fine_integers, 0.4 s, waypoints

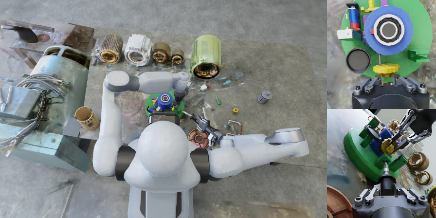R 400 -206 84, 73 58 -35, 62 -35 71, 30. L 457 -87 120, 1 0 -100, 85 -52 0, 24. Camera -170 2 1291, 46 0 -89, 2 -100 1
39998,-20563,8396,18047,17293,17242,2992,45658,-8730,12025,27399,15369,153,2379

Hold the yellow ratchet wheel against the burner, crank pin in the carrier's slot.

39964,-20600,8319,18041,17347,17223,0,45643,-8680,11438,27403,15370,164,0
